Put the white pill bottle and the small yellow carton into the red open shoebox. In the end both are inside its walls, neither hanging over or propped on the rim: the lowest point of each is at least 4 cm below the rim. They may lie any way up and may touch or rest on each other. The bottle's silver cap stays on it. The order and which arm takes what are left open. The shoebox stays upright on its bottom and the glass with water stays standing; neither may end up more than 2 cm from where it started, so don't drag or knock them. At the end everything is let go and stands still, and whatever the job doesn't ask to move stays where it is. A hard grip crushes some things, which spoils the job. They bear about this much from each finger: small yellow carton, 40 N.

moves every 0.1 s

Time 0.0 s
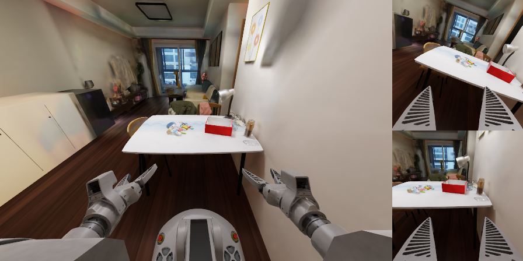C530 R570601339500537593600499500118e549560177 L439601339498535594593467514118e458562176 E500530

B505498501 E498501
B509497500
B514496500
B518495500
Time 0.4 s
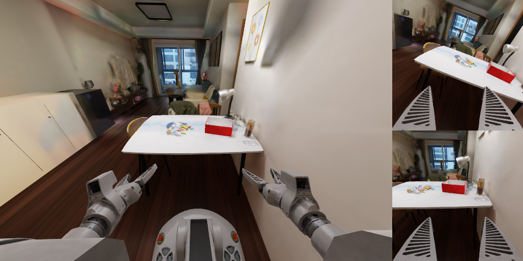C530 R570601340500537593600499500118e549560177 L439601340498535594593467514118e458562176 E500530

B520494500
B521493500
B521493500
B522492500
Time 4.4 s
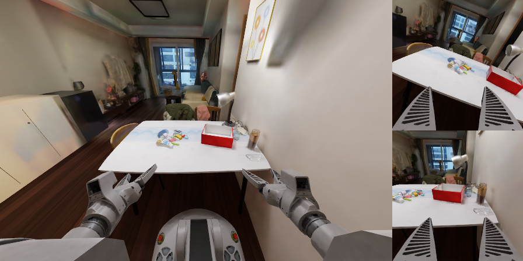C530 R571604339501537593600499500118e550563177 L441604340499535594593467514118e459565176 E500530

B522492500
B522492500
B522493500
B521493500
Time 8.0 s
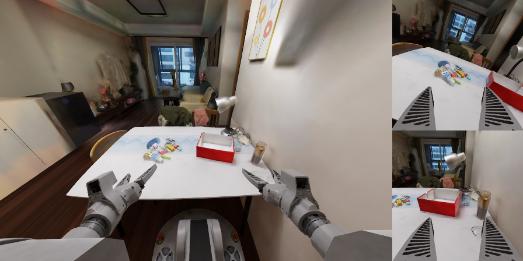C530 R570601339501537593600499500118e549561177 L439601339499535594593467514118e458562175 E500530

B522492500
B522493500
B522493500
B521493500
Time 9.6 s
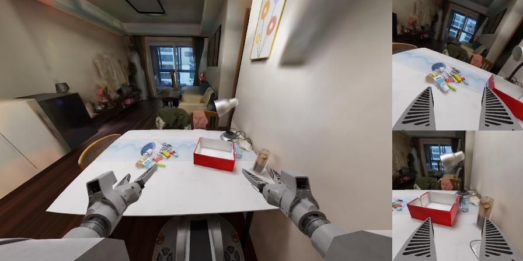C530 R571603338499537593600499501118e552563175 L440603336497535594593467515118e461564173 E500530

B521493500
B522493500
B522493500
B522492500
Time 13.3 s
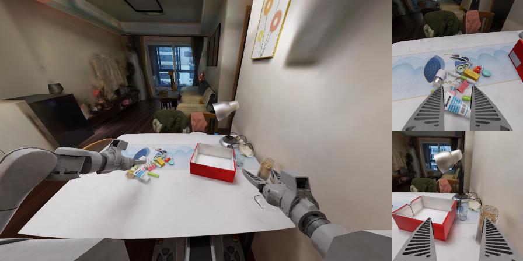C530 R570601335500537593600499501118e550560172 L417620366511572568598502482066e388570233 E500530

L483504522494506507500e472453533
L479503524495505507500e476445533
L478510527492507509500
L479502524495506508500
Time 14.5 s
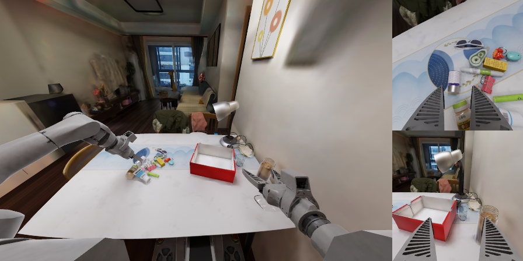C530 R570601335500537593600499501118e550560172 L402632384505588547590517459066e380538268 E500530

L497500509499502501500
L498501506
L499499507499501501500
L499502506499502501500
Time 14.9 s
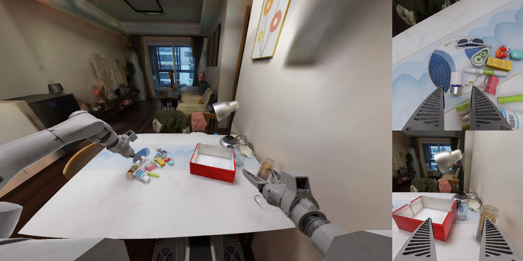C530 R570601335500537593600499501118e550560172 L401634386504589544588517457066e381538272 E500530

L499501506499502501500
L498501506
L501499505
L501499502e500494503
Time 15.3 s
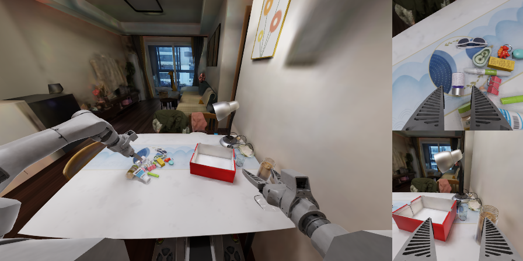C530 R570601335500537593600499501118e550560172 L401635387504590543588517455066e382537274 E500530

Le500494502
L497496504
L499498503
hold
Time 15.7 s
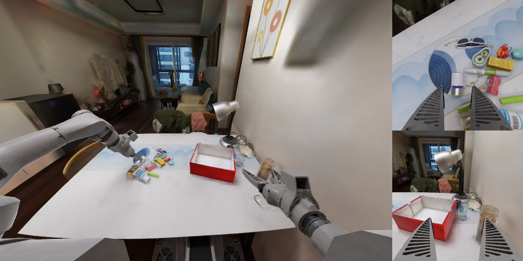C530 R570601335500537593600499501118e550560172 L400634387504590544588518455066e382536274 E500530

hold
hold
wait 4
L500510504
L500517508500499500500
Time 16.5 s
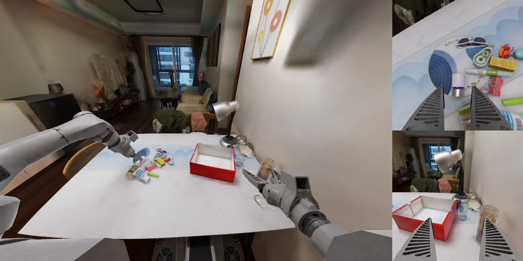C530 R570601335500537593600499501118e550560172 L400637389504590544588518456066e382537275 E500530

L502517509
L502509506
L502508504500499500500
L501509505
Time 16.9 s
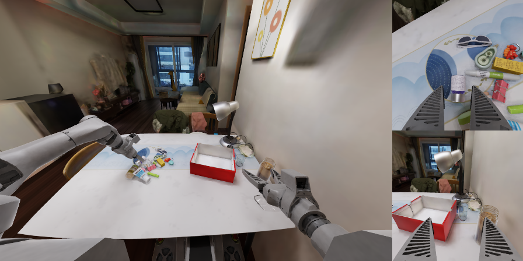C530 R570601335500537593600499501118e550560172 L400641391503590544588518457066e384540277 E500530

L501510504
L501506504
L501505503500499500500
L501505502e502497505
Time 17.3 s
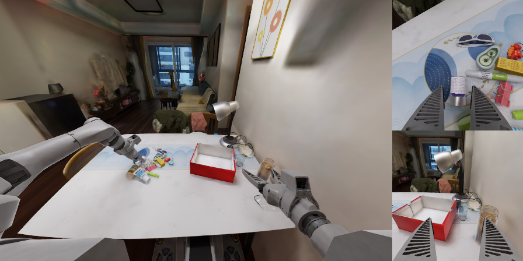C530 R570601335500537593600499501118e550560172 L401645392503590544589518457066e385541279 E500530

L500506502e501495505
L498501505
L499500505
L501501501
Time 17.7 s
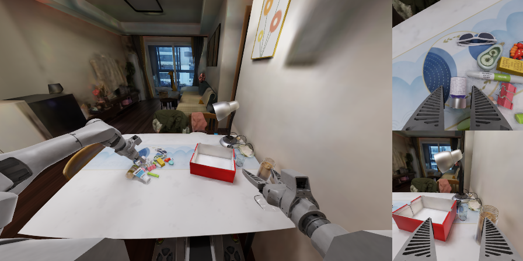C530 R570601335500537593600499501118e550560172 L401646393503590544589518458066e385541281 E500530

L500500500
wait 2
L500500500500499500495
L500500500500499500495
L501501498499500500492
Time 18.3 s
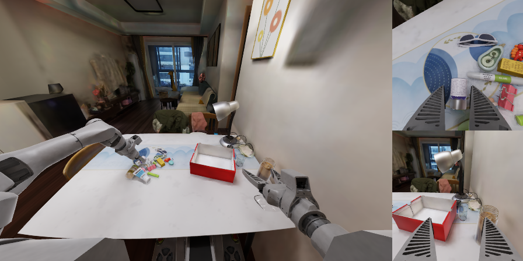C530 R570601335500537593600499501118e550560172 L401646394502590544589518458059e385541281 E500530

L500501498499500500492
L500501499500500500492
L500500500500500500492
L500500500500500500492
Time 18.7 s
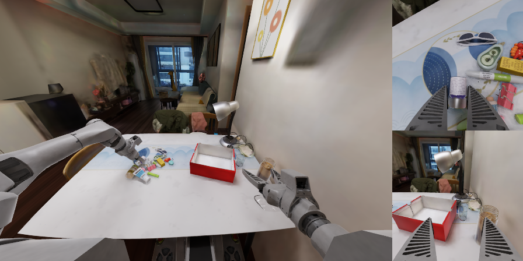C530 R570601335500537593600499501118e550560172 L400646393502590544589518458046e386541281 E500530

L500499501500500500492
L500499501500500500492
L500500500500500500492
L500501499500500500492
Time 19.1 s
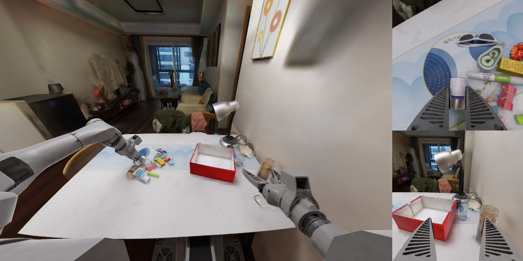C530 R570601335500537593600499501118e550560172 L401646394502590544589518458037e385541281 E500530

L500501499500500500495
L500501499500500500495
L500482498501501500506
L500464497
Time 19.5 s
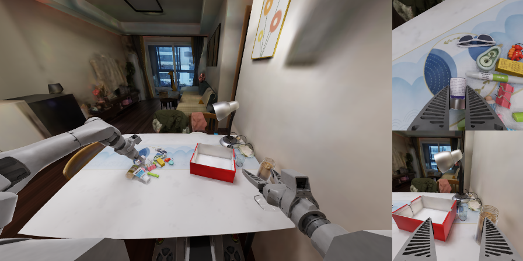C530 R570601335500537593600499501118e550560172 L401642393503590544589518458037e385539279 E500530

L504451494504503501500
L509445492506504502500
L520455488504504503500
L532464488502504502500
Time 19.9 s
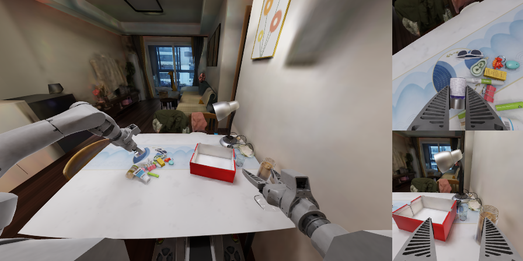C530 R570601335500537593600499501118e550560172 L405624391503587549587522455037e381533273 E500530

L538478491501504500500
L538489495500504499500
L538494496499503499500
L524494500e503493509
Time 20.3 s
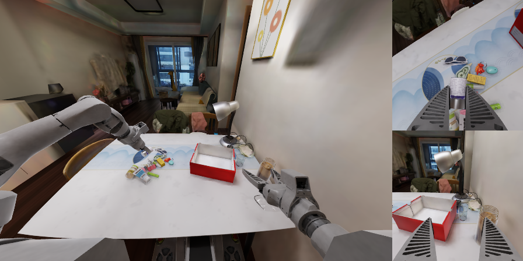C530 R570601335500537593600499501118e550560172 L422619387506588548585521451037e383534277 E500530

L522491504501502500500
L530490504502502499500
L538493501501503499500
L523495501e504490510
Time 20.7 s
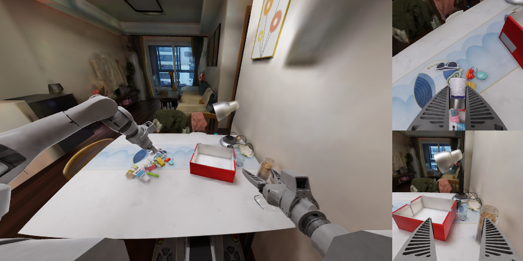C530 R570601335500537593600499501118e550560172 L433618387508588547583520448037e385533282 E500530

L523492503501502499500
L530488505501502499500
L538493501500503499500
L523495502
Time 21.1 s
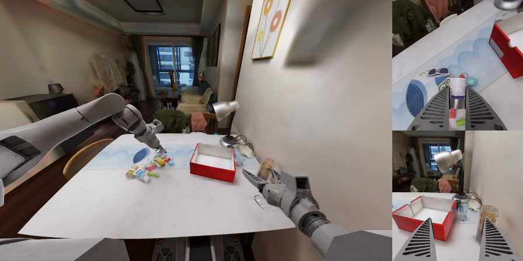C530 R570601335500537593600499501118e550560172 L444616387511588547582519446037e387532287 E500530

L523495502501501499500
L531496499500502499500e509492515
L538496499499503499500e512489519
L522487508
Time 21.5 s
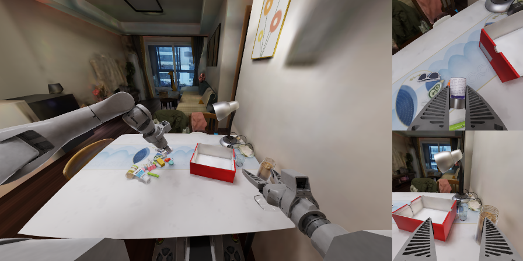C530 R570601335500537593600499501118e550560172 L455616386513588545580517443037e391531293 E500530

L523490506502501498500
L531495501
L539495500500502499500e515489519
L525495502e509483512
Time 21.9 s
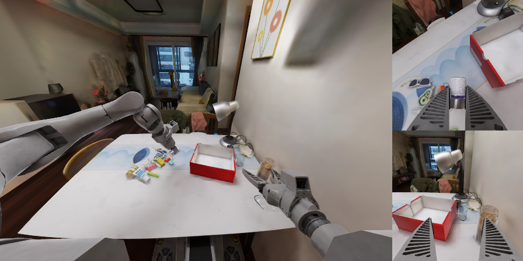C530 R570601335500537593600499501118e550560172 L467616385514589544579516441037e395529299 E500530

L523487508502501498500
L532490504501502498500
L539494500500502498500
L525495501e511485511
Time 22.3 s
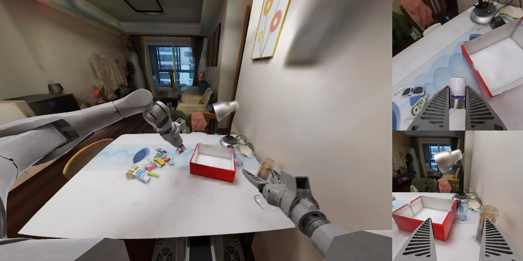C530 R570601335500537593600499501118e550560172 L478615385517589543578515439037e400527304 E500530

L524495501500501499500e512482511
L532487505501502498500
L539490503501503498500
L525495501
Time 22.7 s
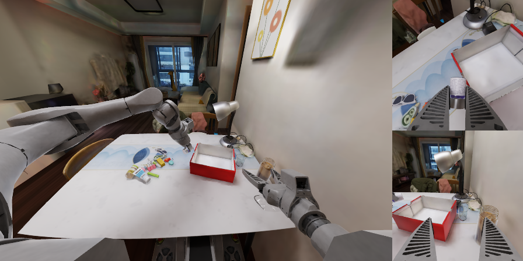C530 R570601335500537593600499501118e550560172 L489612386520588543576514437037e406522309 E500530

L525496500e515483510
L531496500500501499500e521480513
L540486505501502498500
L526492502
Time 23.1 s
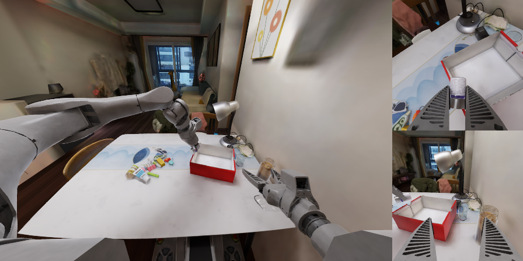C530 R570601335500537593600499501118e550560172 L499612385521588542575513435037e413518313 E500530

L525496500500502499500
L532496500e522487509
L539495499500502498500e528485510
L527491502
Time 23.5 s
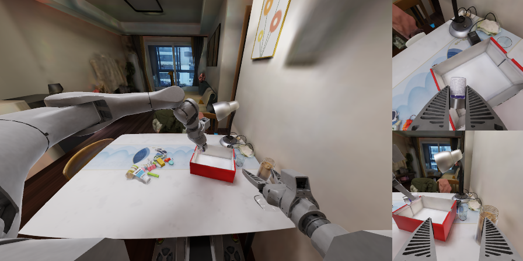C530 R570601335500537593600499501118e550560172 L512611385523588541573511433037e422514317 E500530

L525494501500502499500
L532496500500502499500
L539496497499503499500
L525497497e520491504
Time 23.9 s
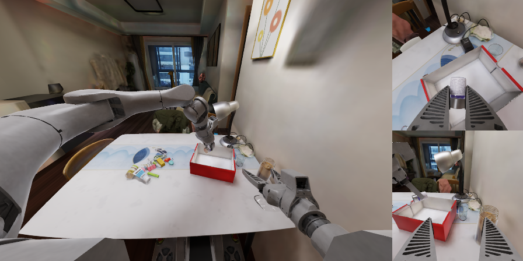C530 R570601335500537593600499501118e550560172 L523610385525588539571510431037e431513320 E500530

L525501498500502499500
L533503501500502498500
L538507500
L532518500
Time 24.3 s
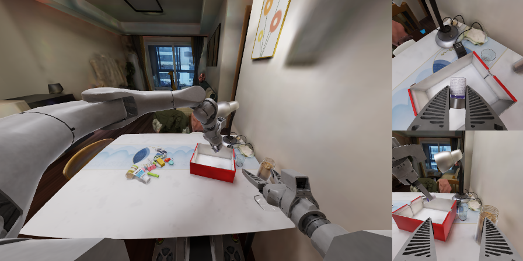C530 R570601335500537593600499501118e550560172 L533612385527588538570509429037e439512321 E500530

L527527501500501499500
L523531501
L516533501
L511535502
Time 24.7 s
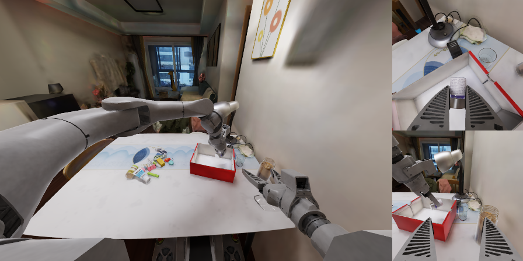C530 R570601335500537593600499501118e550560172 L541625387528588539569509429037e448519322 E500530

L507534502
L506523500
L505519500
L504518502
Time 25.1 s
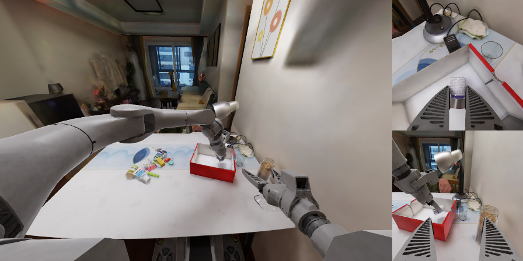C530 R570601335500537593600499501118e550560172 L543633388528588538569509429037e452524322 E500530

L503517501
L503514501e503513499
L503511501e503512499
L502511498
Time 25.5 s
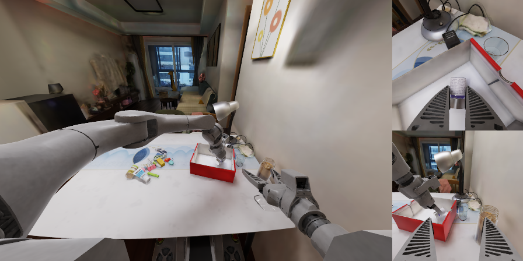C530 R570601335500537593600499501118e550560172 L543640389528588538570509429037e453528322 E500530

L502508499
L502507500
L502506500
L502506500
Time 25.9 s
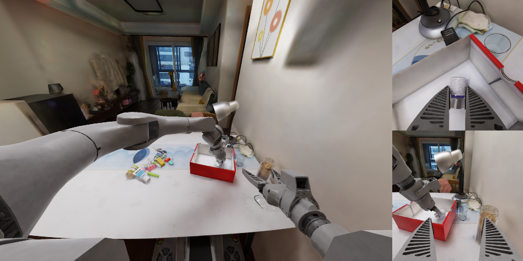C530 R570601335500537593600499501118e550560172 L544642389528588538569509429037e454529322 E500530

L502506501
L502504501
L502501500
hold
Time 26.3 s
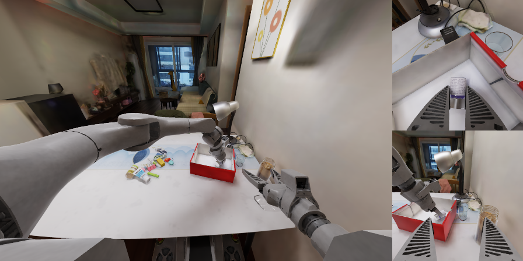C530 R570601335500537593600499501118e550560172 L544644389528588538569509429037e455530322 E500530

hold
hold
hold
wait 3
L501500500500500500540
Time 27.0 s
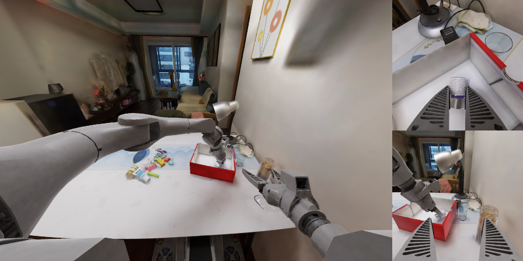C530 R570601335500537593600499501118e550560172 L544644389528588538570509429044e455530322 E500530

L500500500500500500540
L500500500500500500533
L500500500500500500513
L499500500500500500507
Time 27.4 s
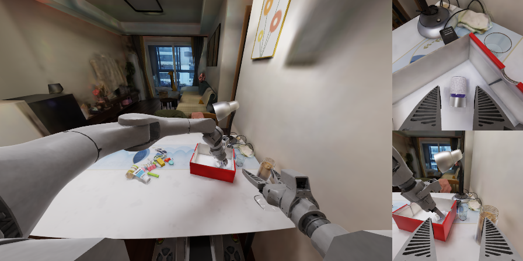C530 R570601335500537593600499501118e550560172 L544643389528588538570509429083e455530322 E500530

hold
hold
hold
L498483498
L496467495
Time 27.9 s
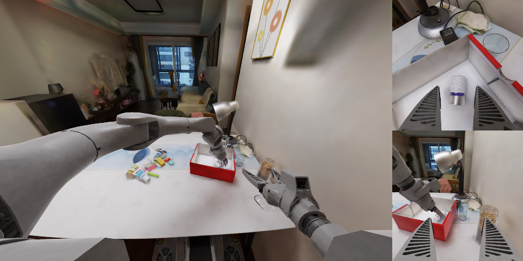C530 R570601335500537593600499501118e550560172 L544640388528588538570508429084e453528322 E500530

L493452496
L491448496
L481449497
L473453498e468484499
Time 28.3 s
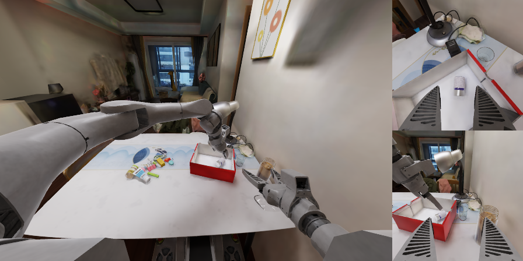C530 R570601335500537593600499501118e550560172 L541623385529588537570508429084e446521322 E500530

L465468501500500501500e467489497
L462485501
L464489502498500501500
L465493501
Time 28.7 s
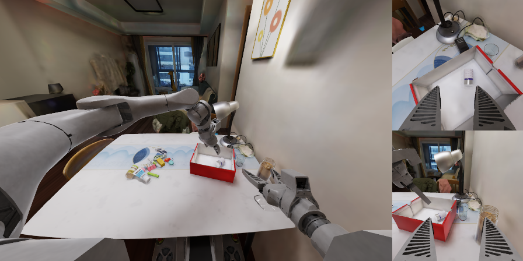C530 R570601335500537593600499501118e550560172 L526614385528589536570507428084e432517320 E500530

L463497502499500501500
L463500503499500501500
L463500503498500500500
L462501503e476490491
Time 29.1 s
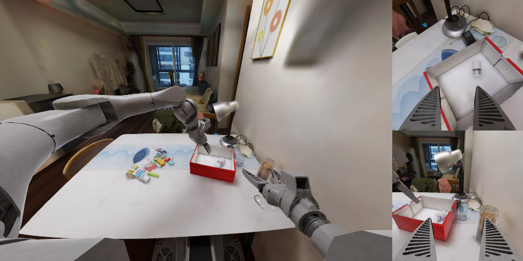C530 R570601335500537593600499501118e550560172 L512615385528590534569506428084e422516317 E500530

L463502502498499501500e478489490
L464497505
L463498504499500501500
L463500502
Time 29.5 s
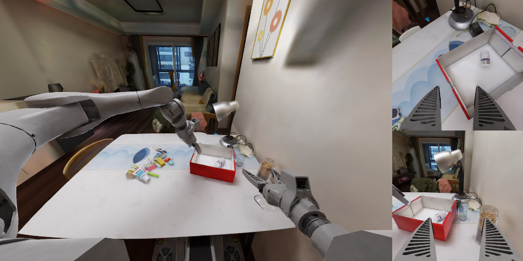C530 R570601335500537593600499501118e550560172 L497616386527591532570505428084e414514313 E500530

L463500503498500501500
L462500502e482489488
L464500503e483487488
L465497506500499500500
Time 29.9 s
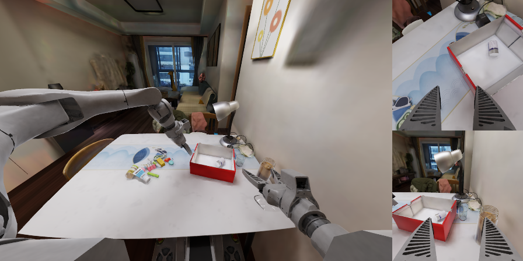C530 R570601335500537593600499501118e550560172 L483617386526592530569504428084e407511308 E500530

L464499505499499500500
L464502502
L464506501498499501500
L464508501
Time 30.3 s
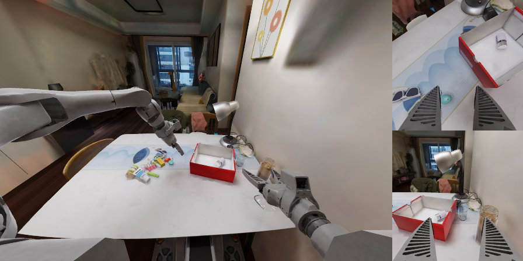C530 R570601335500537593600499501118e550560172 L469619387525592529570503428084e401510304 E500530

L465508502498500500500
L466509503e492495492
L466510504499499500500e493496493
L468506508500499500500
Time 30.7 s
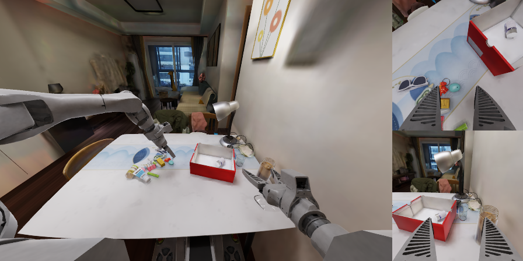C530 R570601335500537593600499501118e550560172 L456624387525593526569502428084e398510301 E500530

L469512505499499500500
L469516503
L472515503498499500500
L482510502
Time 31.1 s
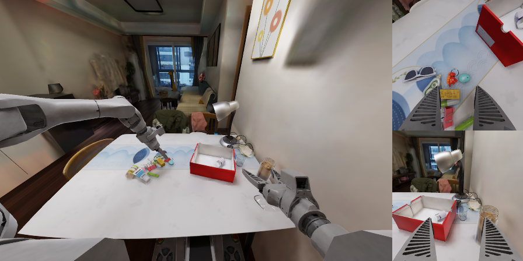C530 R570601335500537593600499501118e550560172 L444630388525594524570500429084e396511299 E500530

L487508502
L488510501
L486510501
L488508501
